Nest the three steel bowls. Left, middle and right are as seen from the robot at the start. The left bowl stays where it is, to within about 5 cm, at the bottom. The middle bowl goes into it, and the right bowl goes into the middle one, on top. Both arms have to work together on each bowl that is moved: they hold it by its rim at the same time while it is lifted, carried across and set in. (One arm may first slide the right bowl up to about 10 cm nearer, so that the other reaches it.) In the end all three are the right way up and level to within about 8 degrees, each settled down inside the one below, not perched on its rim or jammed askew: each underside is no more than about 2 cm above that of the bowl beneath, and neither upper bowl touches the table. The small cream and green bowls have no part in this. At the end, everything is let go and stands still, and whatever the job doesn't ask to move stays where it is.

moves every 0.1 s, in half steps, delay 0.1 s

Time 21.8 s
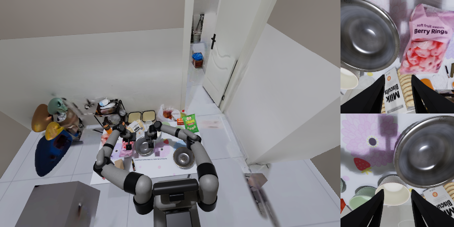C552 R456767387498599513401500489039e533693343 L414766383498599513401499488038e410687304

hold
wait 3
R508502503e506496501
R527506509506496497500e518488500
R558512517513492495500e536474498
R590520522517492494500e553458494
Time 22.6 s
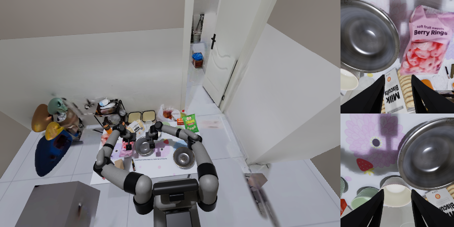C552 R461770386499599515401502485039e538690342 L414767383498599513401499488038e410687304

R624520528517492490500e568444490
R653520519515492490500e577436481
R677518504511494491500e586426470
R695514488505498493500e590422456
R699506468500502496500e589422444
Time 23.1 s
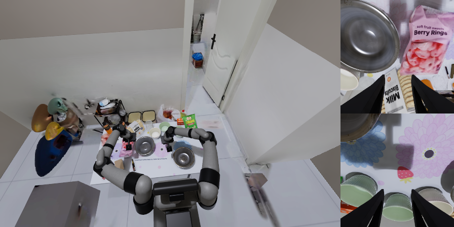C552 R500778385506597522403511478039e556676336 L414767383498599513401499488038e410687304

R689500447496506502500e584426433
R667496429491510507500e577434428
R635490425493514511500e566446429
R601488427494514513500e554456434
R567488441494510513500e538470446
